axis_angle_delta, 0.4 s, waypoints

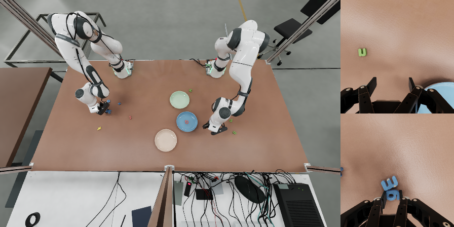R 459 -627 13, 1 1 -100, 88 -48 1, 32. L 628 360 73, 1 3 -100, 36 -93 -3, 75. Camera 854 30 1051, -33 -1 -94, 0 100 -1

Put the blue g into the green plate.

right position: -0.6 0.2 0.1; rotation: -0.57 0.65 0.50 0.9; gripper: 0.0
left position: 1.1 6.6 -1.4; rotation: -0.53 0.03 0.85 2.2; gripper: 7.4
